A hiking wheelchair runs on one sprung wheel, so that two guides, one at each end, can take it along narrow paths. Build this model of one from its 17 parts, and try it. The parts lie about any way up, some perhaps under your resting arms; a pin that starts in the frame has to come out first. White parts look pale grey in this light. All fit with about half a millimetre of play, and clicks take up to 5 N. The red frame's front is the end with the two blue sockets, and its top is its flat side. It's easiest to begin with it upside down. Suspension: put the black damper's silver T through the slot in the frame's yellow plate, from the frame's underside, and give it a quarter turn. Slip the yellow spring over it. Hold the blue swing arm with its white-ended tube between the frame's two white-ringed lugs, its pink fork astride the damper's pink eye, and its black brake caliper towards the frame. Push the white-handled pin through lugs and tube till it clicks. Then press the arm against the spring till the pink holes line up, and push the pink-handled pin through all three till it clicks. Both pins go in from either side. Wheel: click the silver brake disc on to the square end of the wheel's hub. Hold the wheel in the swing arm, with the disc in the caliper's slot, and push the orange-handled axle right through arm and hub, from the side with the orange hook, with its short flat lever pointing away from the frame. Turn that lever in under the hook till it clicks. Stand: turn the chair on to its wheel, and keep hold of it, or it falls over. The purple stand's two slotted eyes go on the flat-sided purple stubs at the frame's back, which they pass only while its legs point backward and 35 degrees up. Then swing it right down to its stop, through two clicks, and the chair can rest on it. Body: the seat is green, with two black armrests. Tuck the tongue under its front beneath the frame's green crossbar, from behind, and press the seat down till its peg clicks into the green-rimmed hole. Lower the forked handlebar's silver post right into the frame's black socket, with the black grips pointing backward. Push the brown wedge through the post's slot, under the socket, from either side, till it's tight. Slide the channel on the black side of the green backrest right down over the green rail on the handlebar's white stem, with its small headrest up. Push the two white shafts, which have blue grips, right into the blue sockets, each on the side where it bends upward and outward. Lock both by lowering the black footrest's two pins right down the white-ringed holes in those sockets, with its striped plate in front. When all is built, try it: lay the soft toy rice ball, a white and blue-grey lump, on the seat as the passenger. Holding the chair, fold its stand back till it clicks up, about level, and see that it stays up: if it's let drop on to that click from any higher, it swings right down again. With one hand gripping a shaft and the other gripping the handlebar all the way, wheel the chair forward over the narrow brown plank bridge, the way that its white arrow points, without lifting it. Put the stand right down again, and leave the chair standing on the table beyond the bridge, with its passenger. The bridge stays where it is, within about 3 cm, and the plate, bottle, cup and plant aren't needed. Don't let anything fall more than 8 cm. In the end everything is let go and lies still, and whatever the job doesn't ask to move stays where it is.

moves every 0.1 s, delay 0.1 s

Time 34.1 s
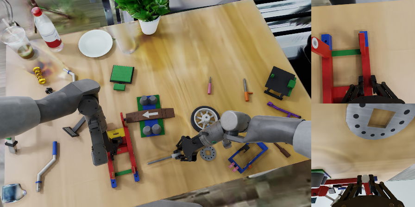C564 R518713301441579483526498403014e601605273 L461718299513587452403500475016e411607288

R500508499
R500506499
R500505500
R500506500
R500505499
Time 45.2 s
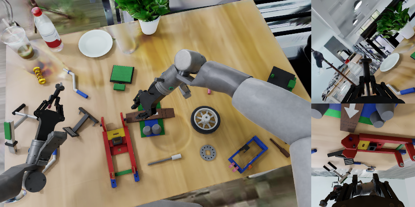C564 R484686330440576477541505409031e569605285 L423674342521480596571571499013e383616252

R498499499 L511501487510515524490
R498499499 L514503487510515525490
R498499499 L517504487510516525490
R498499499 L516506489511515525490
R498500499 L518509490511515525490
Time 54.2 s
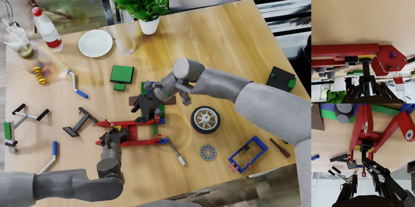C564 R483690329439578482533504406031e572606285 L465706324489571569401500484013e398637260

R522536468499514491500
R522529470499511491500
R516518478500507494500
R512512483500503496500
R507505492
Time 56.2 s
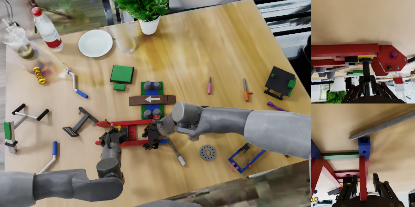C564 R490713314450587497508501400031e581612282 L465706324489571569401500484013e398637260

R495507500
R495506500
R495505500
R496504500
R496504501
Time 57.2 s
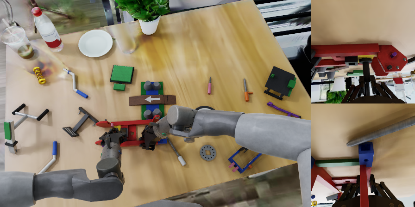C564 R487718314450587497507501400016e577615282 L465706324489571569401500484013e397637260

R499500500500500500484
R499500500500500500484
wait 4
L500500500501502501490
L500501500502504501490
L500501500501503501490
hold
hold
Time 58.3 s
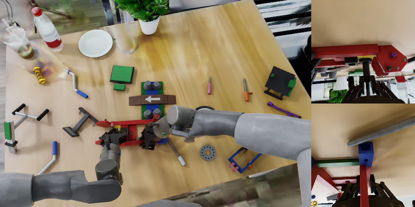C564 R487718314450587497507501400016e577615282 L465707324491570571401500487013e396636259

hold
L500500501500507500490
L500500501500515500490
L499499501500518500490
L499499500500518500490
L499499500500518500490
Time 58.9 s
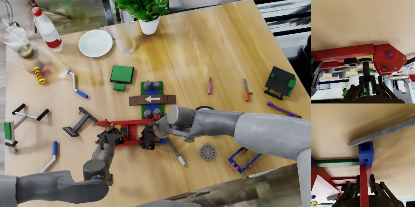C564 R487718314450587497507501400016e577615282 L465707324506570571400500509013e391630256

L499499500500518500490
L499499500500510500490
hold
hold
hold
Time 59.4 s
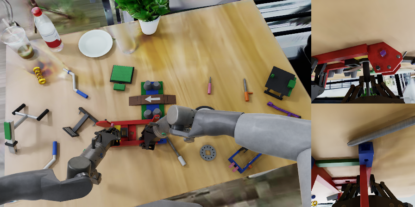C564 R487718314450587497507501400016e577615282 L465707324519570568404500527013e385622253

R500500499 L500499501501507500490
R500500498 L500499500501514500490
R500500496 L500499499501516500490
R500500495 L500499497500516500490
R501500493 L500500496500517500490
R501500493 L500499495500517500490
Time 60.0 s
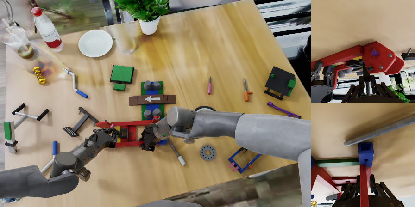C564 R487718313450587497507501400016e578615282 L465707323536570561414499552013e382616249

R500500492 L500499494500517500490
R500500492 L500499495500517499490
R501500492 L501499495500516499490
R501499492 L501499495500516500490
R501500495 L501499498500510500490
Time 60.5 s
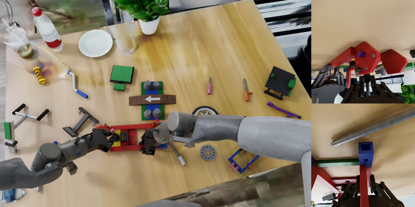C564 R487718309451587497507501400016e580615281 L466707319554570546435500576013e380611247

R500500496 L500499498501510500490
R500499494 L501499496501515500490
R500499496 L500499498500509499490
R501500497 L501499500500509499490
R501500497 L502499498500515500490
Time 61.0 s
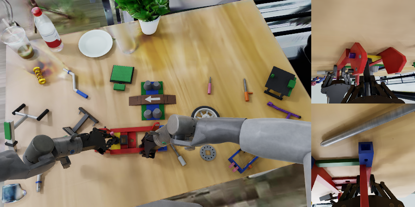C564 R487718307450587497508501400016e581615281 L466707316563570534452500588013e380611248

R501499498 L502499500501517500490
R501499499 L502499501501517499490
R500500500 L501499502500517499490
L501499503500517500490
L501499504501509500490
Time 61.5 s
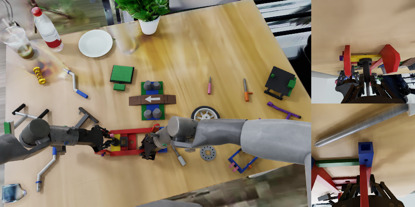C564 R487718306450587496508500400016e581615281 L466707315570570512483500598013e382613252

L502499504
L502499502
L501499502
L501499502
L502499502
L502499502
L501499502
L501499502
L501499502
L501499502
L502499502
L501499501
L501499501500500499519
L501499501500500499519
L501500500500500500515
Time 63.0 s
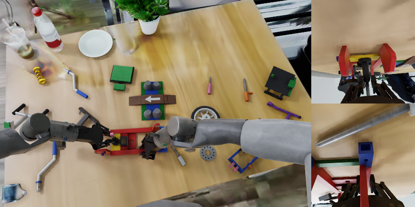C564 R487718306450587497507501400016e581615281 L466706316571570510487499599022e383614254

L502501498
L502501498
L501501498
L501501498
L497497497
L494494496
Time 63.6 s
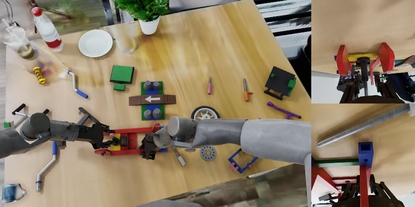C564 R487718306450587497507501400016e581615281 L466706316571570510487499599031e383613254

L487488496
L483483495
L482482496
L485484496
L492491497
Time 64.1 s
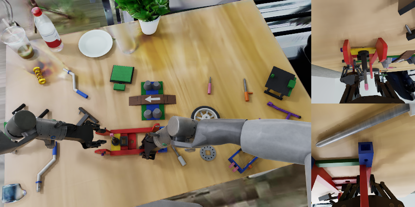C564 R487718306450587497507501400016e581615281 L459699315571570510487499599031e381609249

L498498499
L501500498
L501500498
L502500498
L502500498
L501500498
L501500498
L501500498
L501500498
L501501498
L501501498
hold
R499496500
R497492499
R495489498500504500490
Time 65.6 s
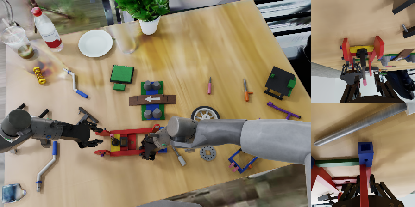C564 R487717305451587496508500400016e581616280 L457697315571570510487499599031e380608248

R492488498501507501490
R493492495501512501490
R494497491500517501490
R493498488500518501490
R492498488500518501490
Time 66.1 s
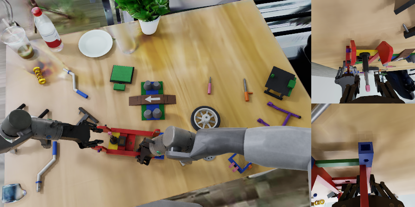C564 R484715302452587507487501401016e584619278 L457698315571570510487499599031e380608248

R491498489500518501490
R490499489500518501490
R489498490500518501490
R487498490500518501490
R485498491500518502490
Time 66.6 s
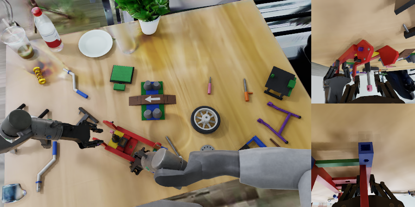C564 R480714297457587524454502411016e583633271 L457698315571570510487499599031e380608248

R485499491499518502490
R485500493499518501490
R485502495500518501490
R486504497500518501490
R487504497500517500490
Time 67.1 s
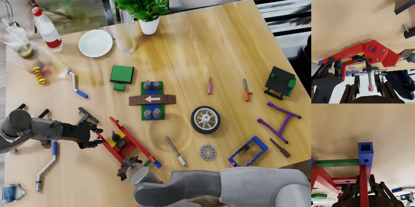C564 R473715294466587537428501431016e574646264 L457698315571570510487499599031e380608248

R491502499500511500490
R492502500499509501490
R495502503500510500490
R494502501500509500490
R497501501500505500490
